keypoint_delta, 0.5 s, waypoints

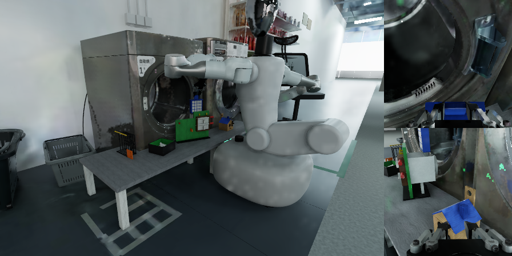R 431 374 1693, -92 37 -15, -16 0 99, 29. L 32 203 1513, -27 80 54, 89 0 45, 34. Camera 758, 0 29 96, 100 -1 0

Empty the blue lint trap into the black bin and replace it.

R500500500500500495498499504 L504505509470498487530498517
